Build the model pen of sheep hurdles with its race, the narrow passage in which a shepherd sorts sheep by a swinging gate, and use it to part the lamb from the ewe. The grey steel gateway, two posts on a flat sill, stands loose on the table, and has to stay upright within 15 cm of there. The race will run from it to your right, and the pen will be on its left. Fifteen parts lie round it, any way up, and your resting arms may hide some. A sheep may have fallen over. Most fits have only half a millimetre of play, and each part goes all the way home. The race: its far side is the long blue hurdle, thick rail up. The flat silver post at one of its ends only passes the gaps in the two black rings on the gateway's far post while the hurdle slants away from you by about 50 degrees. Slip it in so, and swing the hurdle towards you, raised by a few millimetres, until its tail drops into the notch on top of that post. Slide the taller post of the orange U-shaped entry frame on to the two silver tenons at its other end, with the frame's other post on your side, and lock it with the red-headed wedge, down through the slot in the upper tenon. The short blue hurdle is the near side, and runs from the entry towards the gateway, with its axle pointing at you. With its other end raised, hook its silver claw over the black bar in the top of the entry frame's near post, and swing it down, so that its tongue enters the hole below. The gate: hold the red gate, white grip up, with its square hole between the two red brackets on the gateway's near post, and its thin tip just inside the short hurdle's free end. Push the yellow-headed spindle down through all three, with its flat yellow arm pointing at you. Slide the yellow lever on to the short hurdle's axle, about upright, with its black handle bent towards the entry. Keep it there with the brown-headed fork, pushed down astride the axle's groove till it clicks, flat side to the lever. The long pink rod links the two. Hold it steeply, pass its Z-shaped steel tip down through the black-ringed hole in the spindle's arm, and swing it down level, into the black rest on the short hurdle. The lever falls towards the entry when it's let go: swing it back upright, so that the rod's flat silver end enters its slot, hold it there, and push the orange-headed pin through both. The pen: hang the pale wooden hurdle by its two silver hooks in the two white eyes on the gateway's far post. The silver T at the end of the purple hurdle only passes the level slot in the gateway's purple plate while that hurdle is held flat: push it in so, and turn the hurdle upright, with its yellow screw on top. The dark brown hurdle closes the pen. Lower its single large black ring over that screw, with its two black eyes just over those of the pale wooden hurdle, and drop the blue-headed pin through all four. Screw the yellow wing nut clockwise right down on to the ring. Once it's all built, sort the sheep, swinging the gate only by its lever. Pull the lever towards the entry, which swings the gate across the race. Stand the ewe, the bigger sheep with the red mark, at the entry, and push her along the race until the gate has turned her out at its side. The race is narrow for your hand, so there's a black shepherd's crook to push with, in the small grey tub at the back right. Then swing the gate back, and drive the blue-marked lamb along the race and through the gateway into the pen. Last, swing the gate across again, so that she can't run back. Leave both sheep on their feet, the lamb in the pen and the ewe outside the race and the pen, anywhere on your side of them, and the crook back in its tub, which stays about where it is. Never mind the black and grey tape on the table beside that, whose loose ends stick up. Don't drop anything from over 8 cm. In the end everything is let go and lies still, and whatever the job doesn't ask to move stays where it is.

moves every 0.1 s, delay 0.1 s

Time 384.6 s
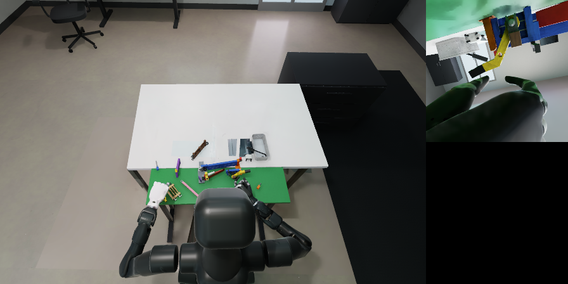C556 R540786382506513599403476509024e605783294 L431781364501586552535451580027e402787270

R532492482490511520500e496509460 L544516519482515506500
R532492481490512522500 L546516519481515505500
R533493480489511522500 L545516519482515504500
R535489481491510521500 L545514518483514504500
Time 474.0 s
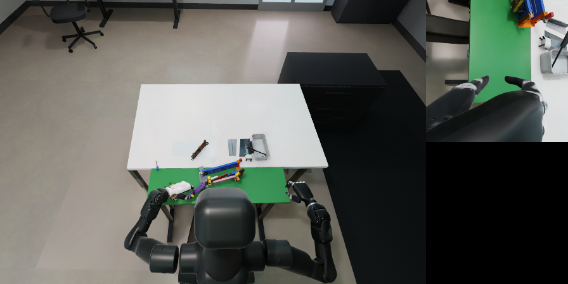C556 R595767357456582536498459591023e620770266 L468794358556579473557487581013e404783296

L496498503491500492492
L496497504491500492492
L496498503491500492492
L497498503491500492492
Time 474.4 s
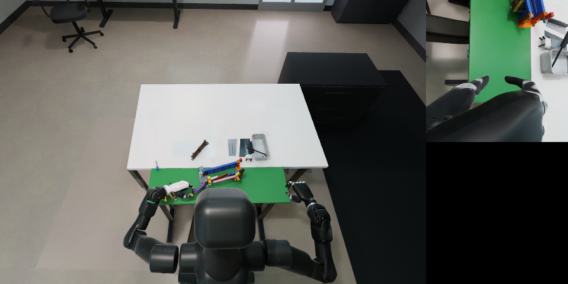C556 R595767357456582536498459591023e620770266 L467793359564568464555491583013e403782298

L497498503491499492492e496495504
L497499503491500492492e495494504
L495500503492500492492
L495499504492500491492
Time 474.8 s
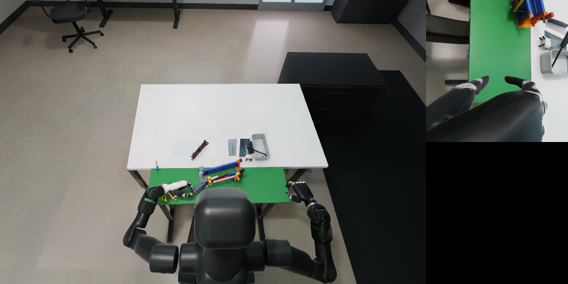C556 R595767357456582536498459591023e620770266 L467792360571556458554495584013e402781299

L496499503491500491492
L497499503491500491492e498496505
L497500503491500491492e497495505
L495501503492500492492
